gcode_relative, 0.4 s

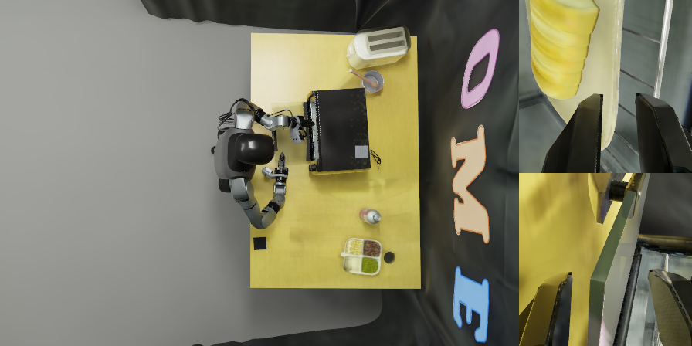R 179 15 43, 5 96 -26, 2 26 96, 35. L 300 160 109, 82 5 -57, -56 -4 -82, 14. Camera 32 -99 1988, 2 2 -100, 100 4 2

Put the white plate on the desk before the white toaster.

T1 G91 G1 X0.1 Y0.3 Z0.2 A0.0 B0.0 C0.0 S34.9
T2 G91 G1 X1.9 Y-1.4 Z-3.0 A-0.1 B0.1 C0.0 S15.1
